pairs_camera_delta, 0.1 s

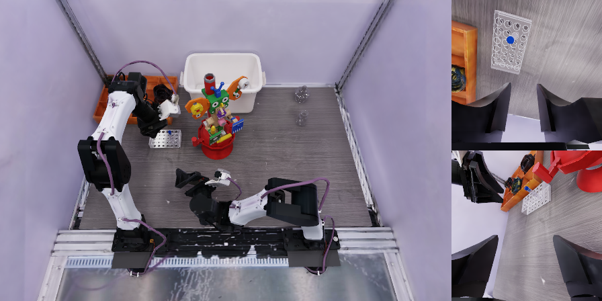R -130 84 907, -26 -80 54, 61 30 74, 86. L -276 -77 980, 31 35 88, 27 86 -44, 39. Camera 968, 0 -49 -87

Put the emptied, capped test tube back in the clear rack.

R: position x=+0 y=+0 z=+0 grip=+1 | L: position x=-1 y=+5 z=-9 rotation rx=-0.7 ry=+0.8 rz=-0.1 grip=+1
